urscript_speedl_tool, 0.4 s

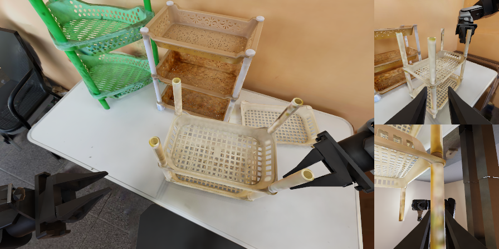R 198 325 66, -77 58 -28, 34 -1 -94, 18. L -158 321 60, 90 4 43, 43 0 -90, 29. Base. Camera 586, 0 87 50, 100 0 0

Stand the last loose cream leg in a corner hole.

speedl(in_tool([0.006, -0.012, -0.017, 0.05, 0.03, 0.00]), a=5) # right
rq_move(255) # right
speedl(in_tool([0.000, 0.000, 0.000, 0.00, 0.00, 0.00]), a=5) # left
rq_move(181) # left
set_base([0.000, 0.000, 0.000])
